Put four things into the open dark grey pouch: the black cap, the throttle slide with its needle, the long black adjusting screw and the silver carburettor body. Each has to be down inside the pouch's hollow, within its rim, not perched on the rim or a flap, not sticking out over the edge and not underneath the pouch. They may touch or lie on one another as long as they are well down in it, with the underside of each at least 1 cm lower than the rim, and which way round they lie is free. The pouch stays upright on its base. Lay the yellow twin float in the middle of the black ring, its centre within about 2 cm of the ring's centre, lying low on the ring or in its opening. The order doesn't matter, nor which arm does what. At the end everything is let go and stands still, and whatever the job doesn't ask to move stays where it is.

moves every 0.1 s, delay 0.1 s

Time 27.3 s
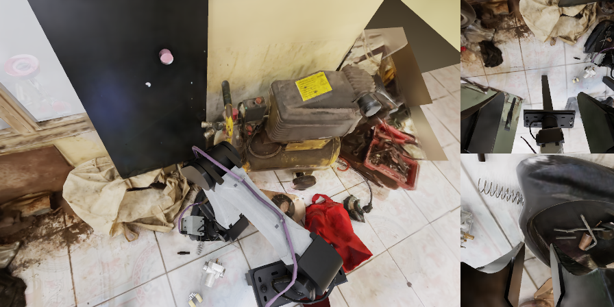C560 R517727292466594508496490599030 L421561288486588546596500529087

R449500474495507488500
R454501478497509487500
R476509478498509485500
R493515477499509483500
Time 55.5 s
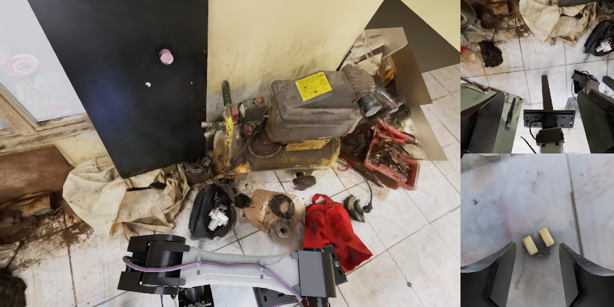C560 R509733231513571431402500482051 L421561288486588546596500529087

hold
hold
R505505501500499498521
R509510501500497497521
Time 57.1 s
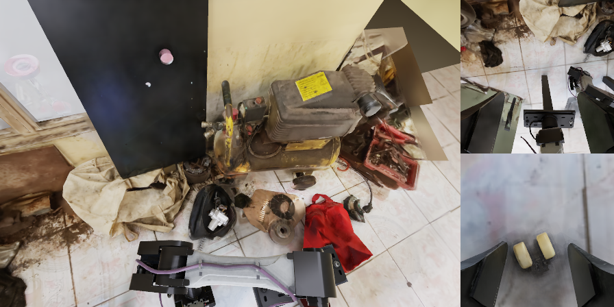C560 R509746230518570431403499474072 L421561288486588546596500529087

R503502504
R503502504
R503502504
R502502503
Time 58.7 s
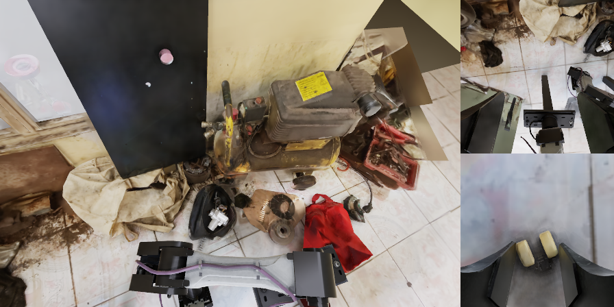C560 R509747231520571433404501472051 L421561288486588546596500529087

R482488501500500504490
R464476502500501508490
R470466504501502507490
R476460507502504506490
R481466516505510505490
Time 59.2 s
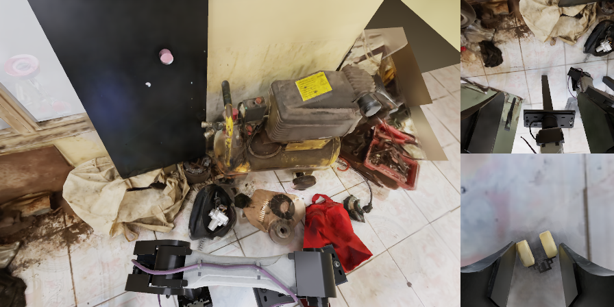C560 R509741231520571433404502473051 L421561288486588546596500529087

R485476526508517504490
R490486539512526502490
R491491547514532502490
R492495550515536501490
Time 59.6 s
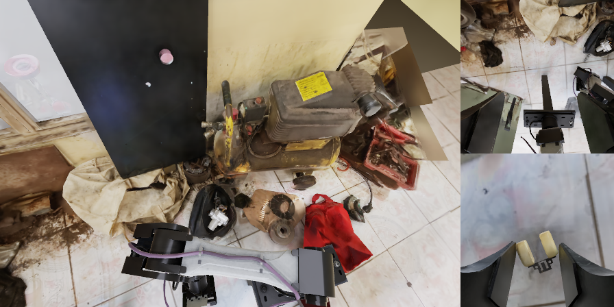C560 R513734238513574434401508490051 L421561288486588546596500529087

R492497552515538501490
R499501548515539499490
R507503545514539497490
R511503543513539496490
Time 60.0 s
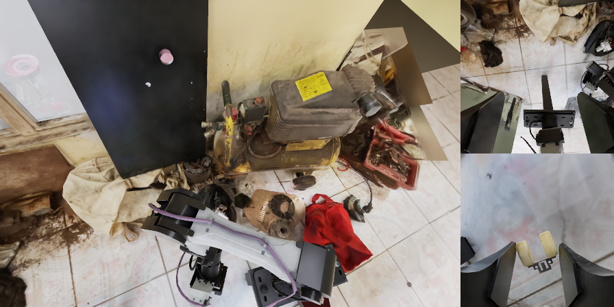C560 R520734251495582442406516530051 L421561288486588546596500529087

R515504540512539495490
R517503538511539495490
R518502537511539495490
R516501537511540495490
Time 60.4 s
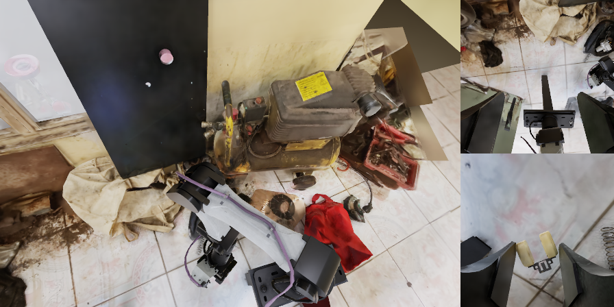C560 R527734263481587455427518566051 L421561288486588546596500529087

R515501539511540496490
R516500538511540496490
R518499538510540495490
R519498538510540495490
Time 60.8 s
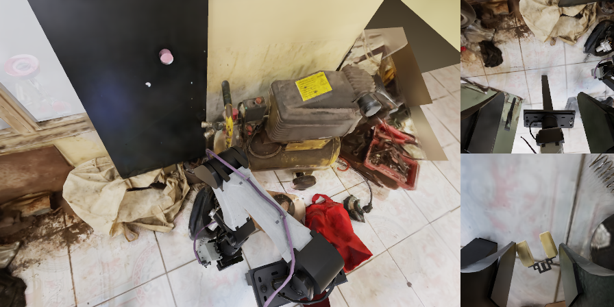C560 R535735273472591471463517591051 L421561288486588546596500529087

R519497540511540495490
R519495544512541496490
R519494548513541496490
R520491556514541497490
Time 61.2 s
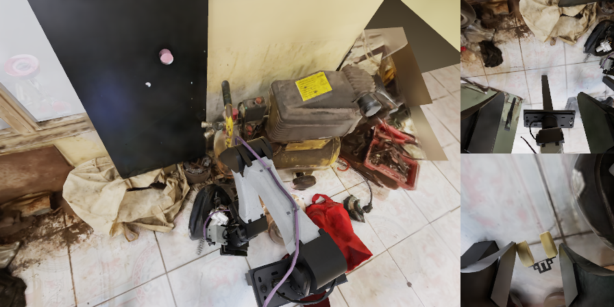C560 R543734282469595489504513599051 L421561288486588546596500529087

R521489564516541497490
R524487565517541497490
R527486565518541497490
R530486562518542497490
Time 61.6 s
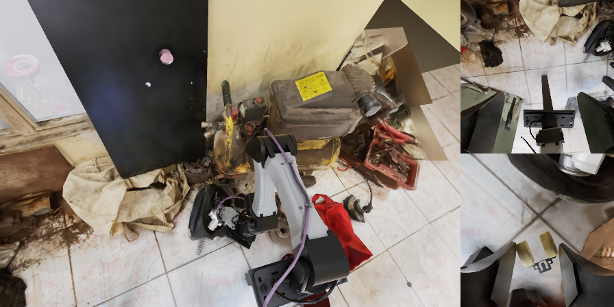C560 R552734292474596507545505589051 L421561288486588546596500529087

R534486559517542497490
R537485559518542497490
R539484561519542497490
R542484564521542497490
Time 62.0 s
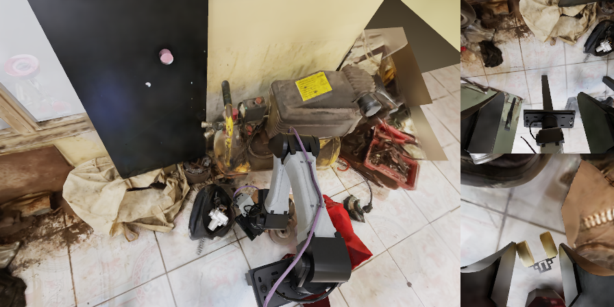C560 R562733299483596522577499563051 L421561288486588546596500529087

R545484565523542496490
R546488561523542496490
R547491553522542496490
R548492548522542497490
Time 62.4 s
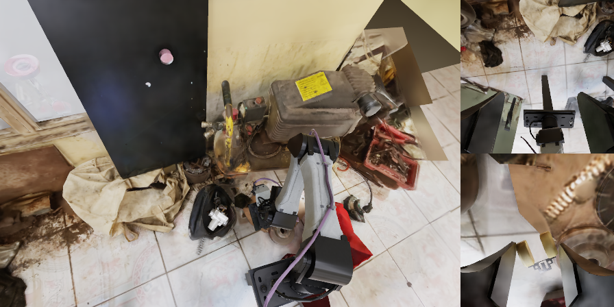C560 R574732307498594535596492527051 L421561288486588546596500529087

R549494542522542498490
R549495539523540498490
R549493540524538498490
R548491542524534497490
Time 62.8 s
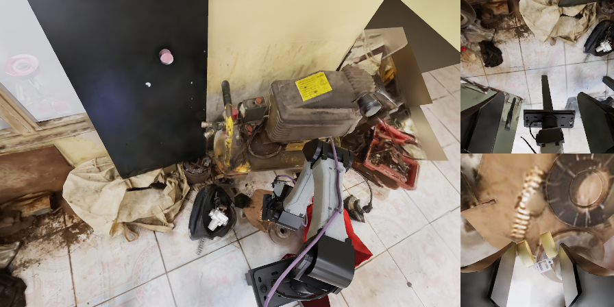C560 R586734314514589544599491486051 L421561288486588546596500529087

R547490542524531496490
R542491538523527496490
R538494532521524496490
R533498528518519496490
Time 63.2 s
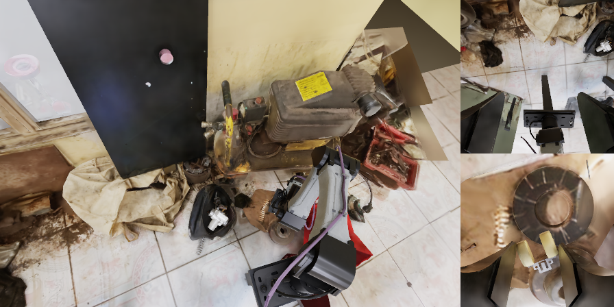C560 R596736320527582550591495458051 L421561288486588546596500529087

R530500528517516495490
R525501526515511494490
R521501523513508494490
R517499518511506494490
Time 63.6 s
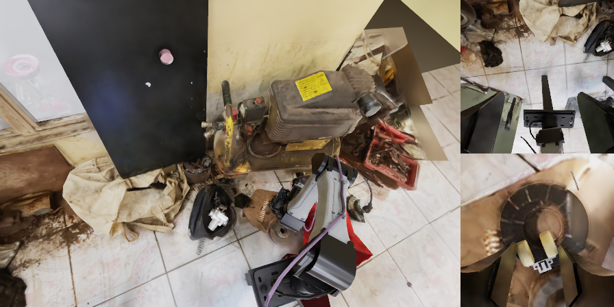C560 R600742323533579552585499448051 L421561288486588546596500529087

R515497515509505494490
R514493513508504495490
R513492512508504495490
R513492511507504495490
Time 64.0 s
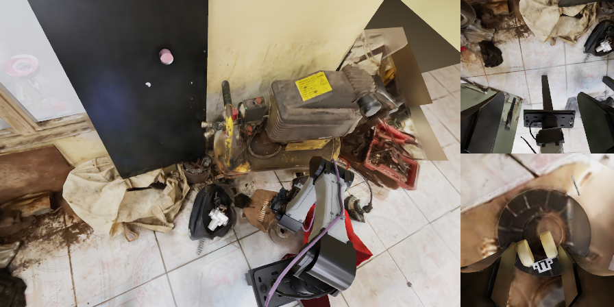C560 R601744324535577554585499447050 L421561288486588546596500529087

R513492511507504495490
R513492510507504495490
R512492510506504496490
R512492509506504496490
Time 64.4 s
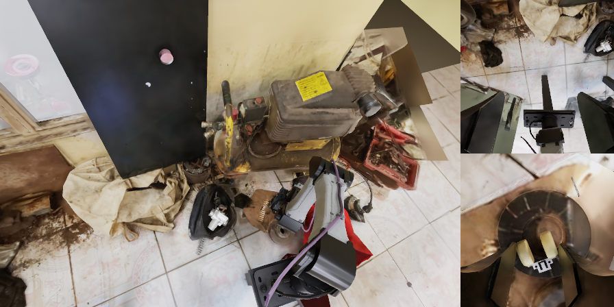C560 R602744325535577554584499446050 L421561288486588546596500529087

R512492509506504496490
R511492509506503496490
R510492508505503496490
R507492508505502497490
R505492508504501497490
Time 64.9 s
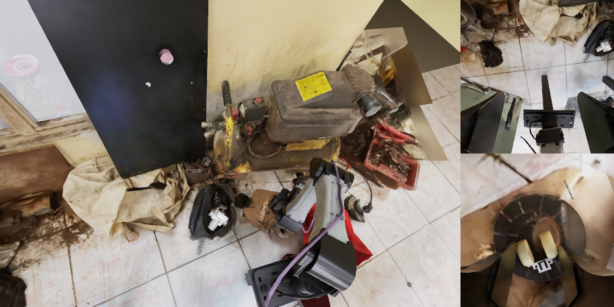C560 R603744325538575554583499444050 L421561288486588546596500529087

R503494507504500498490
R501496505
R499498503
R499499502
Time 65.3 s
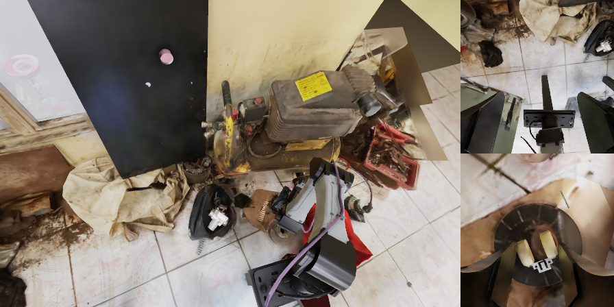C560 R605742326540572556582499443050 L421561288486588546596500529087

hold
R498500500
R498500500
hold
R500500500500500500530
R500500500500500500530
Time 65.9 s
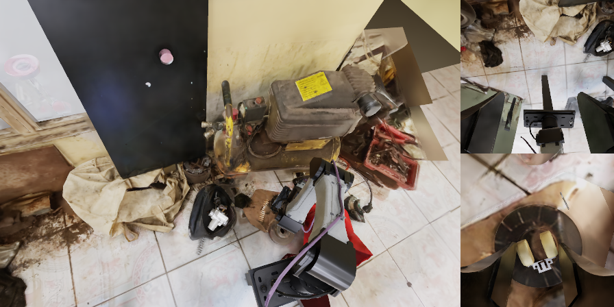C560 R605742327541572557582499443051 L421561288486588546596500529087

R500500500500500500527
hold
hold
hold
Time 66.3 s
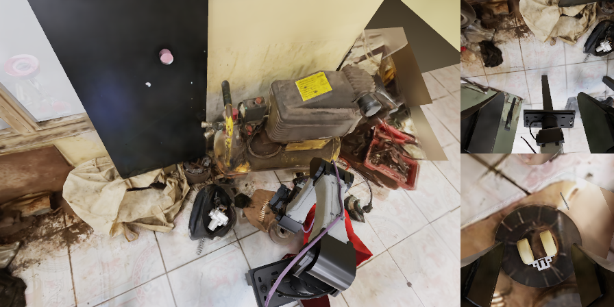C560 R605742327541572557582499443080 L421561288486588546596500529087

R507483514503500499500
R514467528506500497500
R509458526506499497500
R505454526506498497500
R492457526506494496500
R477464526504490496500
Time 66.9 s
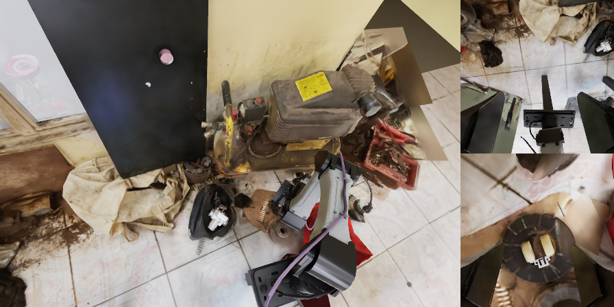C560 R606733329541571558582499443080 L421561288486588546596500529087

R473467526504489497500
R478465524504491497500
R497462514504497498500
R510461505504502498500
